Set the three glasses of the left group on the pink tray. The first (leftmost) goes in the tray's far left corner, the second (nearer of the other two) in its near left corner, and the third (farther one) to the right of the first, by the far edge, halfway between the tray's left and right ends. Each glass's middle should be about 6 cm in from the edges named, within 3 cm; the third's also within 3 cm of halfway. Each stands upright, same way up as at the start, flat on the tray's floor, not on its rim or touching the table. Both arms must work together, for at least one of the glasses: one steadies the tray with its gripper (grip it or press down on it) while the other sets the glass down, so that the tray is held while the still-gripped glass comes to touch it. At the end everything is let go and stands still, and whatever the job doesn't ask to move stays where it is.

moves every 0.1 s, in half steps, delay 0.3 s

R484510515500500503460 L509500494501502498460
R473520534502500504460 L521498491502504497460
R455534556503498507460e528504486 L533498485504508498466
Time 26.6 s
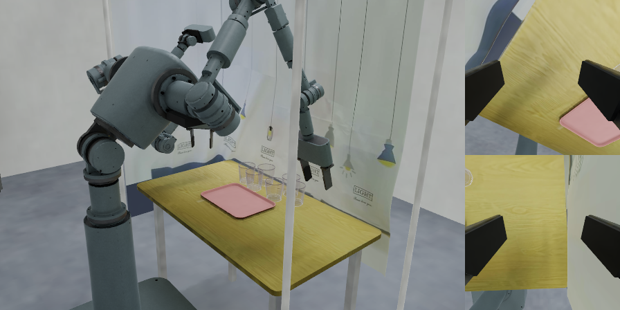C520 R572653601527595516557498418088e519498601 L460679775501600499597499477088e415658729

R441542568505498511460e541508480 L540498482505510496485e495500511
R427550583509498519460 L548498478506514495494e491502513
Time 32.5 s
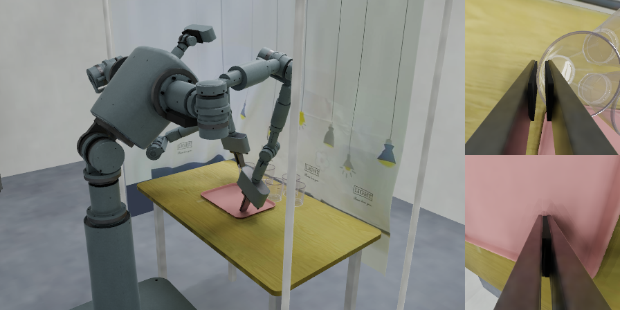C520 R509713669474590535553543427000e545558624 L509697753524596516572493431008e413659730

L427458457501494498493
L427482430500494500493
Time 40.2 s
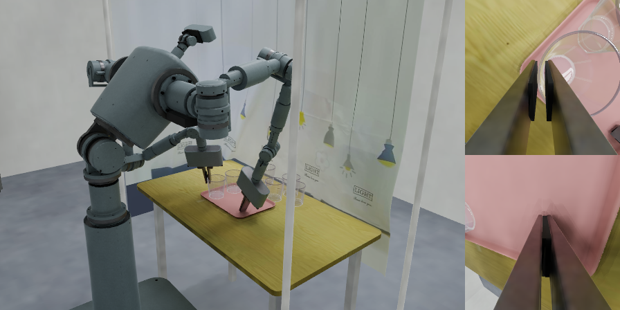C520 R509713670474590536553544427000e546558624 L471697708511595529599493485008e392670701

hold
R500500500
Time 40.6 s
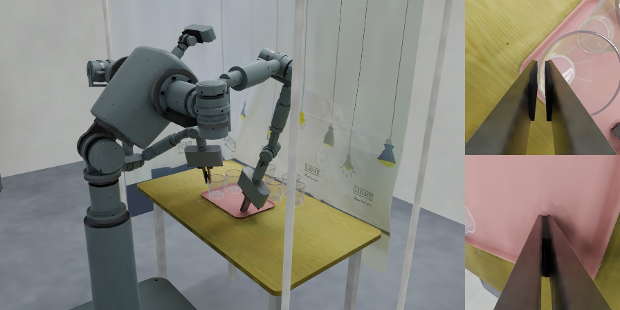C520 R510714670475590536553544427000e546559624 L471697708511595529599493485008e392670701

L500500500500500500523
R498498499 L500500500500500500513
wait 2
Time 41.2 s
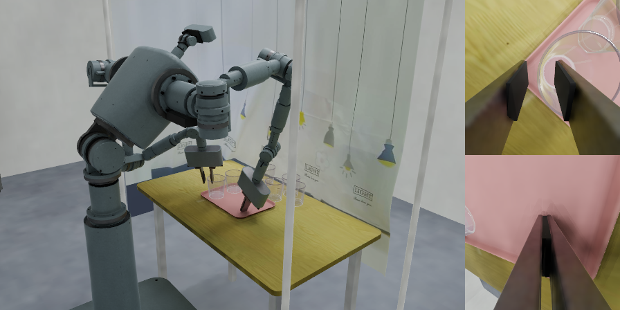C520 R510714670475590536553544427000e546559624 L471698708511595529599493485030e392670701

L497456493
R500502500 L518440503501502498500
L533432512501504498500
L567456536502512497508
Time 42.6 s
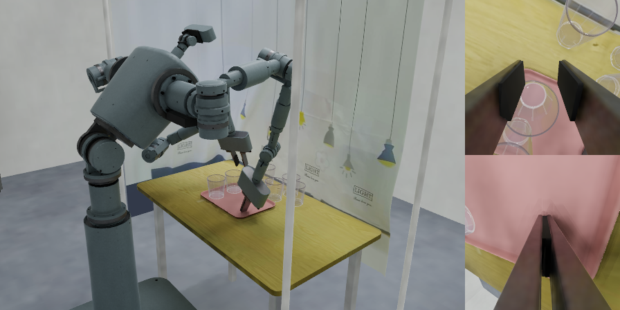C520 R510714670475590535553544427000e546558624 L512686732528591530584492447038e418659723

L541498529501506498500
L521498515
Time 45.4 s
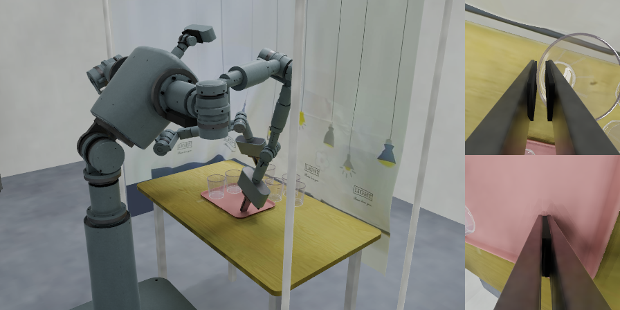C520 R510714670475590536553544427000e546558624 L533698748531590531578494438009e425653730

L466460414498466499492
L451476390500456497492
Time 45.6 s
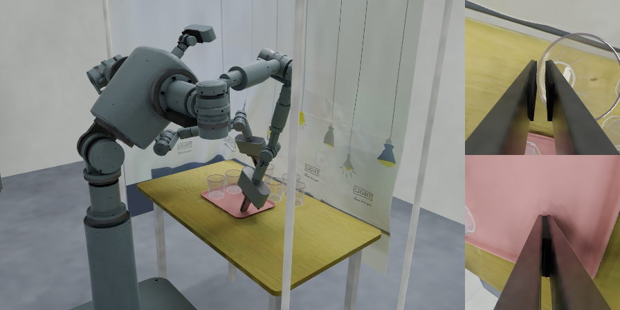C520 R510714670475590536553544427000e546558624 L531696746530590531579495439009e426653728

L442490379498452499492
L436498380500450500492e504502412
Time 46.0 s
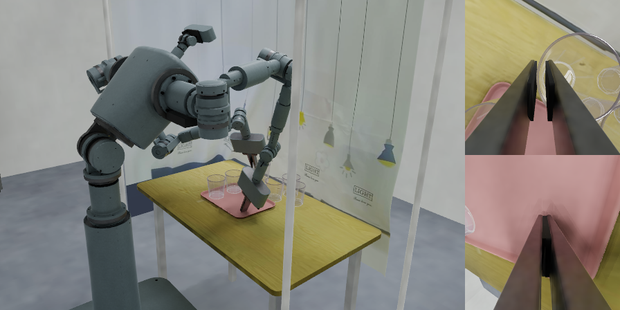C520 R510714670475590536553544427000e546558624 L521687726519590540595493469009e429654710

L448534425500470500492
L467542454500484500492
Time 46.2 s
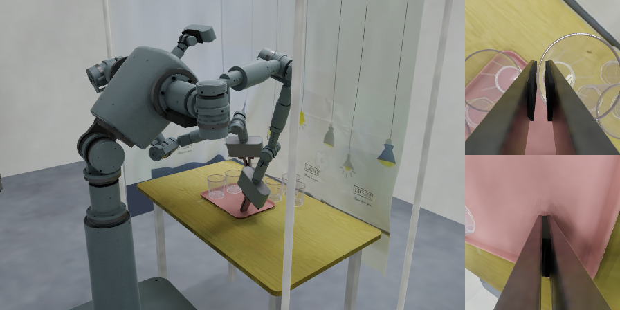C520 R510714670475590536553544427000e546558624 L514688713512590542599493487009e429654703

L480538476500494500492
L490530490
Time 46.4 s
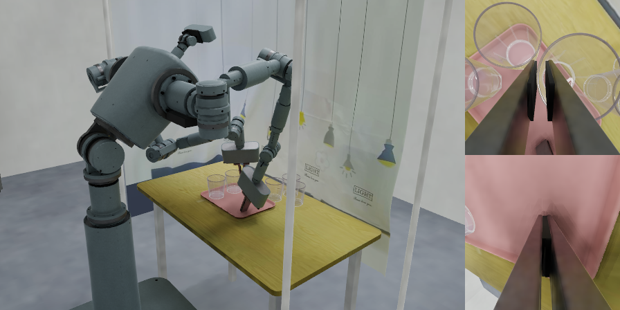C520 R510714670475590536553544427000e546558624 L508692704506590543600493499009e428655700

L497518498
L500512500
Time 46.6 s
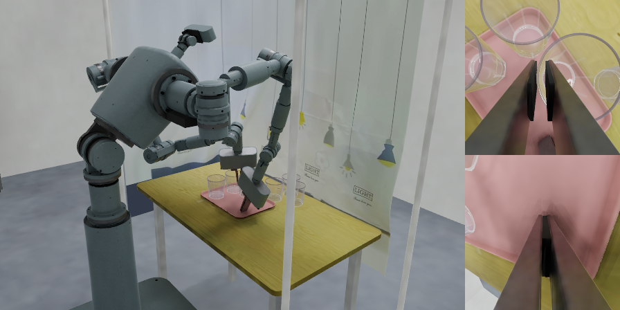C520 R510714670475590536553544427000e546558624 L505696701505590543600494502009e426656699

L500506500
hold
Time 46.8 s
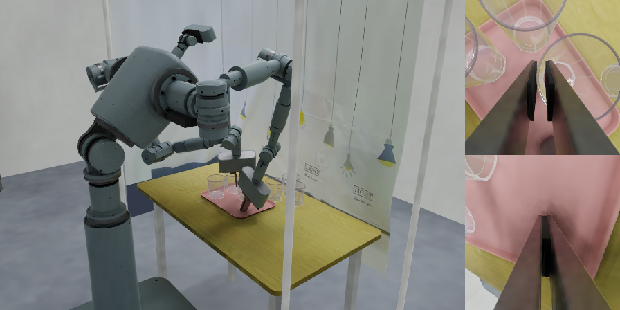C520 R510714670475590536553544427000e546558624 L505698701506590543600493501009e425656698

hold
hold
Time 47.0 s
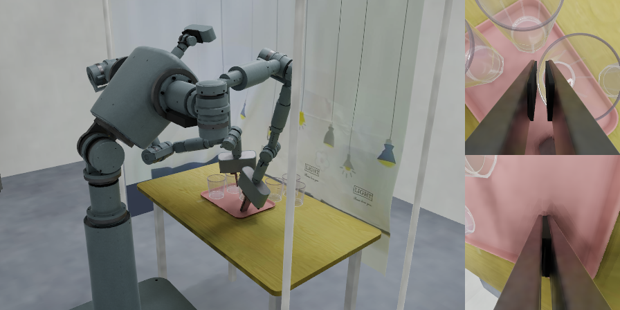C520 R510714670475590536553544427000e546558624 L506698701506590544600493501009e425656699

L499500502500498500522
L499500502500498500522
L500500500500500500512
hold
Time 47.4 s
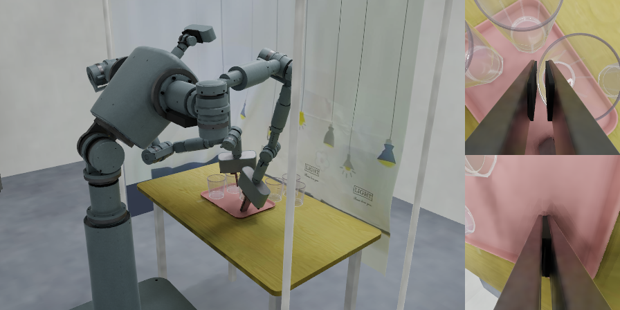C520 R510714670475590536553544427000e546558624 L506698701506590544600493502018e425656699

hold
hold
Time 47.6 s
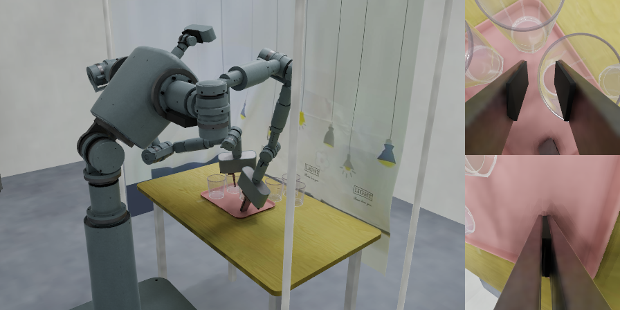C520 R510714670475590536553544427000e546558624 L506698701506590544600493502030e425656699

R502486497 L498480496
R505474494 L499458492
R511460488 L491440509
R515450483 L483428530497502500500
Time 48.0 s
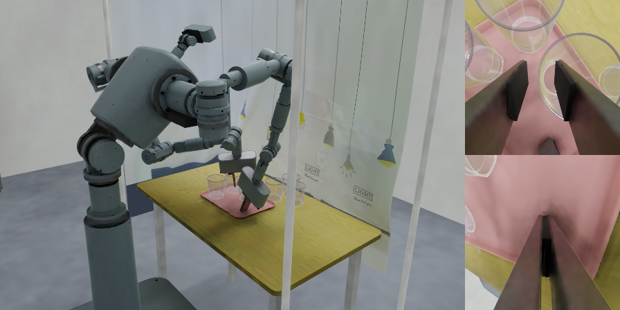C520 R510713669475590535553543427000e545557624 L505697701505590544600493502030e426656698

R522444474500500500540 L470452565492504501500
R526442467500500500540e515442466 L464478595490506500500
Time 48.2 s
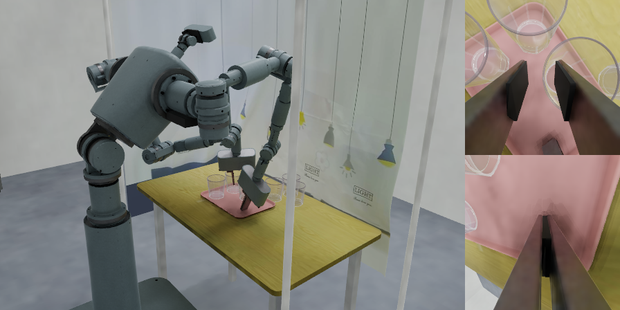C520 R510709668474590535554543428000e545553623 L504691701505590543600494502030e427655699

R533446462500500500540e522446456 L457492607489506502540
R533448462502500501540 L457492607486508502540
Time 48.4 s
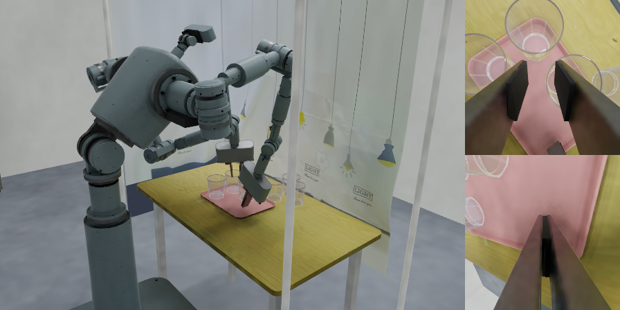C520 R511703665474590535553544428014e545548621 L501685707505591541600494500030e426656704

R536456457501500498538 L457492607485508504540
R538460454501500498519 L456492609485508504521
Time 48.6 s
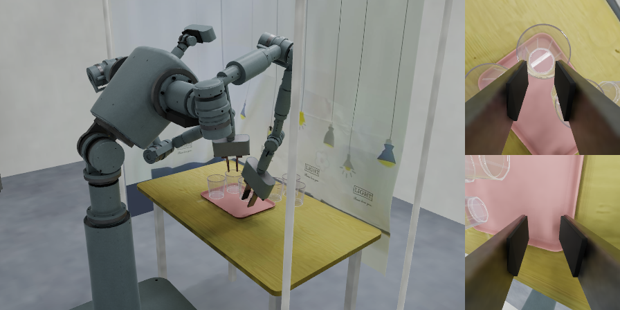C520 R515698661474590535553543427050e547542617 L497684718506593537600495498046e422658711

R538462451 L456492609485508504507
R540466448 L456492609485506504500
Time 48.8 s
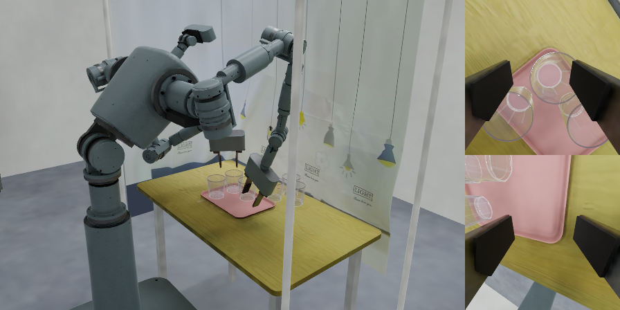C520 R518693656474590535553544428084e549537613 L492684729505595531600496494081e418659719

R537472453 L461492598489504502500
R533478457 L467492587492504501500
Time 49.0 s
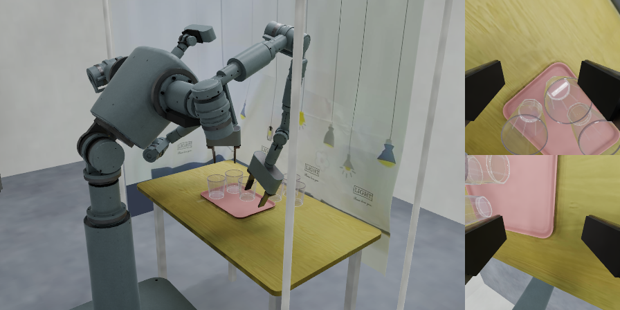C520 R522689651474590535553544428088e551533608 L487683740505597525600498491087e415660726

R525484469 L474494563494504501500
R519488477 L482494546
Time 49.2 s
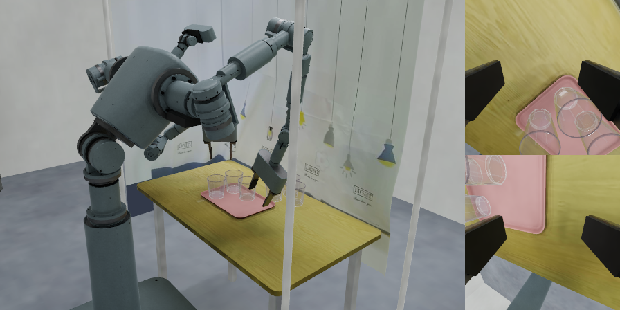C520 R526686646474590535553544428088e552530604 L483683750504598520599498489087e412659732

R510494490 L491498523e500502497
R504498498 L497500508e504502488
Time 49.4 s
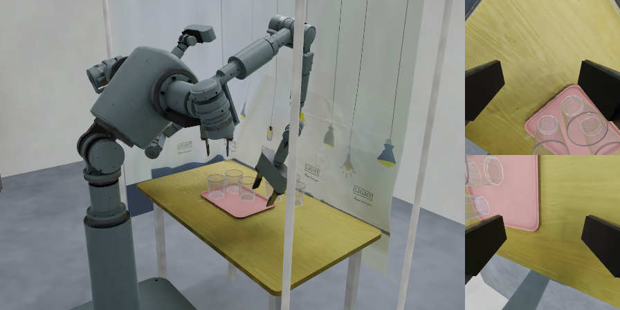C520 R528685643474590535553544428088e552528602 L480682756503598518599499488087e410659736

hold
hold
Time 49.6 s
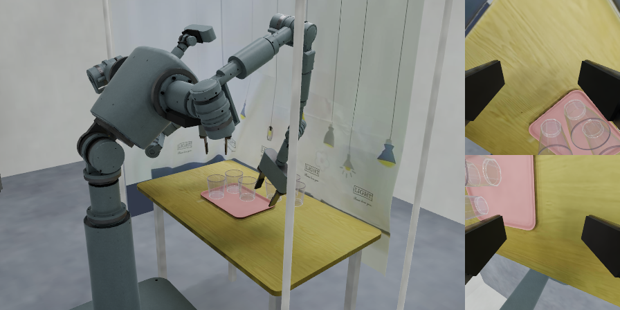C520 R529684641474590536553544428088e553527601 L479681761504598518599498487087e409658738

hold
hold
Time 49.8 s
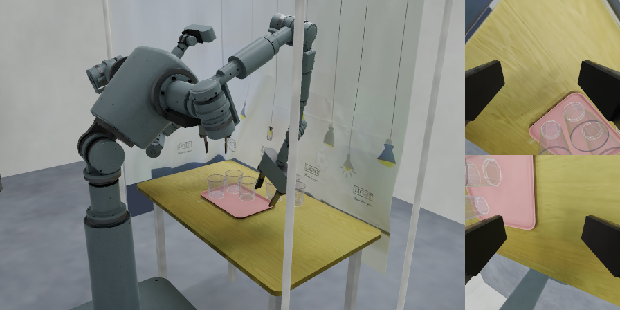C520 R530684641474590535553544428088e553527601 L479681761504598518599498488087e409659737

hold
hold
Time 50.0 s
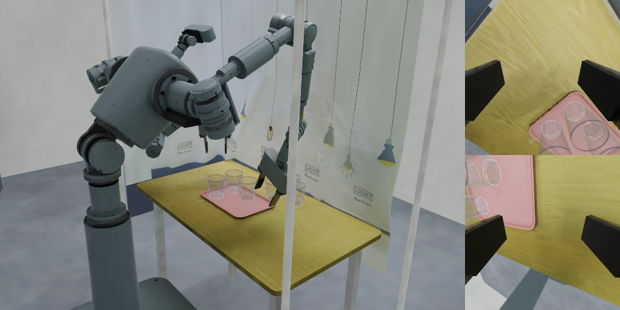C520 R530684641474590535553544428088e553527601 L479681761504598518599498487087e409659737

hold
hold
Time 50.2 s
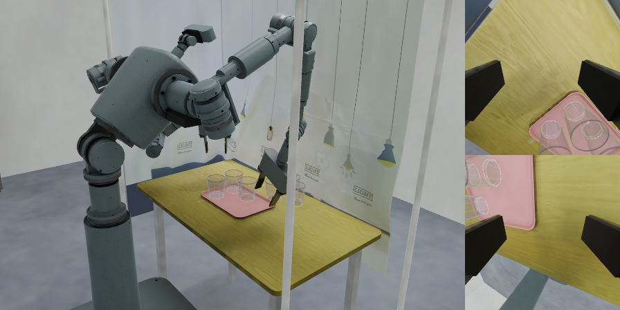C520 R530684641474590536553544428088e553527601 L479681761504598518599498487087e409659737

hold
hold
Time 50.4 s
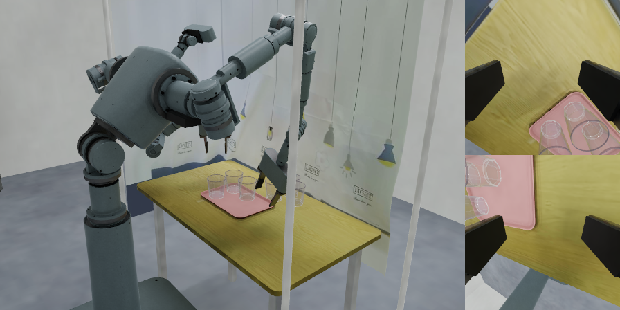C520 R530684641474590536553544428088e553527601 L479681761504598518599498487087e409659737

hold
hold
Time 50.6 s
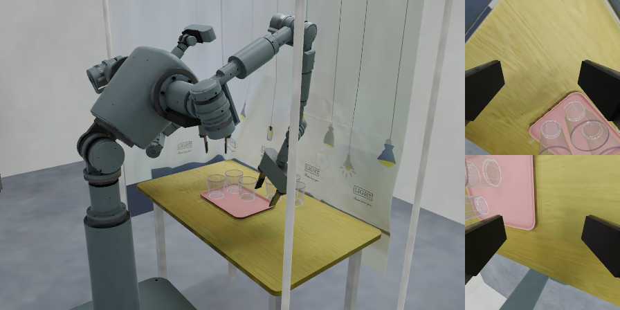C520 R530684641474590536553544428088e553527601 L479681761504598518599498487087e409659737

hold
hold
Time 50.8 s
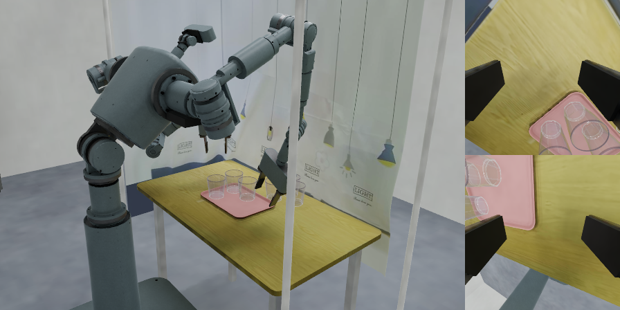C520 R530684641474590536553544428088e553527601 L479681761504598518599498487087e409659737

hold
hold
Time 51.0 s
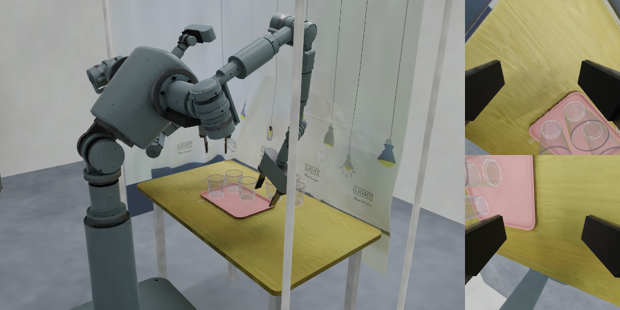C520 R530684641474590536553544428088e553527601 L479681761504598518599498487087e409659737

done
